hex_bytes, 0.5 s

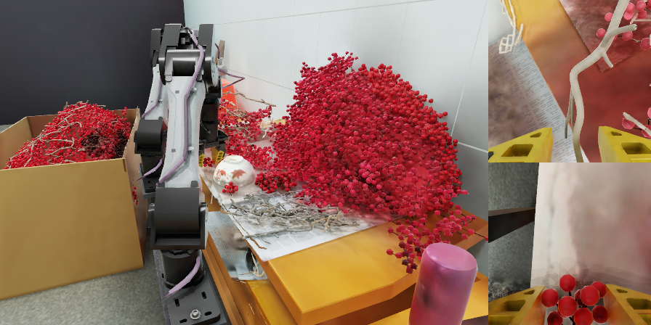R -112 351 877, -8 99 14, 88 0 48, 38. L -114 222 1301, 58 81 8, -12 18 -98, 30. Camera 368, 0 37 93, 100 1 0

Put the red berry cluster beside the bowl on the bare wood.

6F47D64407E780F8BDC429BB84C5789047FE8C5AFE
